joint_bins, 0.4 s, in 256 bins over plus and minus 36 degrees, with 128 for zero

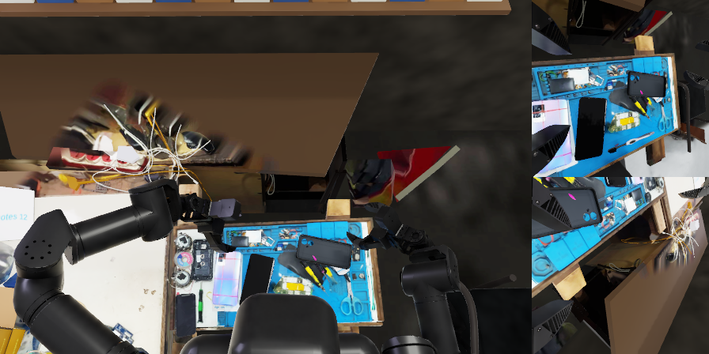R joints 10 -30 -6 -115 5 31 59, 433 -249 106, 50 59 -63, 80 -59 9, 94. L joints 85 127 62 -109 45 18 -38, 386 93 132, -9 -56 -82, -99 16 0, 94. Camera 51 28 1289, 41 -1 -91, -1 -100 1

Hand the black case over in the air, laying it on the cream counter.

134 83 149 131 118 95 165 255 128 128 128 128 128 128 128 255
